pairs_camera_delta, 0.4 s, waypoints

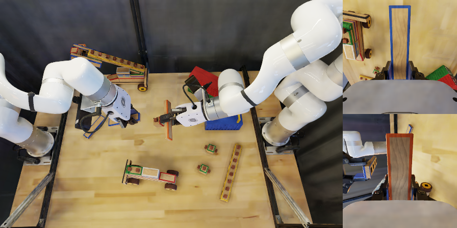R -22 26 843, -90 23 38, 44 39 81, 31. L -140 11 802, 33 41 85, -5 -89 45, 31. Camera 988, -2 -44 -90

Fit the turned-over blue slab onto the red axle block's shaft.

R: position x=+0 y=+0 z=+0 grip=-12 | L: position x=+57 y=+2 z=+10 rotation rx=-0.2 ry=+6.5 rz=-3.1 grip=-12
